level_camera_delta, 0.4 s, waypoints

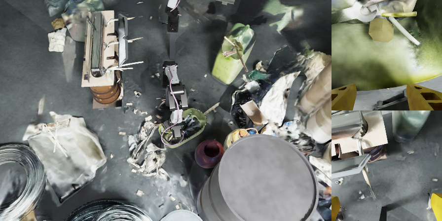R -224 1041 1457, -50 87 3, 9 1 100, 94. L 19 1592 703, -22 92 33, -81 2 -59, 53. Camera 1759, 0 89 45, 100 0 0

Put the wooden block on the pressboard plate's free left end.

R500500500 L501601503500500503501
